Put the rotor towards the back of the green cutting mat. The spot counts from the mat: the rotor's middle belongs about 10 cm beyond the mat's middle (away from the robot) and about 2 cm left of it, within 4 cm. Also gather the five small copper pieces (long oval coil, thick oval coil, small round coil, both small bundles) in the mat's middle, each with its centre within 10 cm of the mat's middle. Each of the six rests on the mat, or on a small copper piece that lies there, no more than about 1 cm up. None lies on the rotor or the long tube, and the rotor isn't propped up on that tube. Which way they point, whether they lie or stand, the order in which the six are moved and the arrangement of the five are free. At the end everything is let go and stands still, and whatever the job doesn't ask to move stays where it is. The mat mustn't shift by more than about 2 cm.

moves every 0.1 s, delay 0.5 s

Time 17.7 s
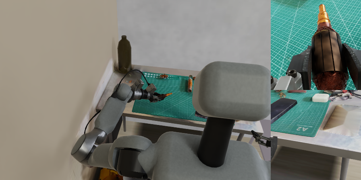C537 R656699428491530595600505508101e636703273 L547712506575550544543515411032e454699394

L521501529498494499490
L520501529498494499490
L521501528498494498490e521496520
L521501529498494498490e521494520
L521503528498494500490
L522502528498494499490
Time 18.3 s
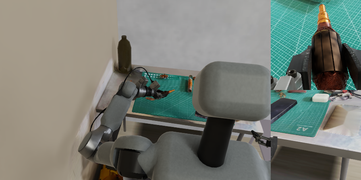C537 R656699428491530595600505508101e636703273 L554712515572550548549512414032e461700399

L522501528498494499490
L520502529497494499490
L521501528497494499490
L520502529498494499490e525486519
L521503528498494499490e524484518
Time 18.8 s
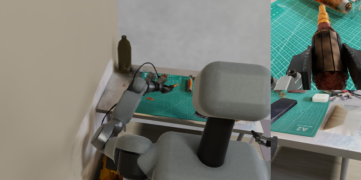C537 R656699428491530595600505508101e636703273 L564712529568549554559508419032e473699409

L519507528498495500490
L521509526498496499490
L517519523499496500490
L513527520
L508531512e514487509
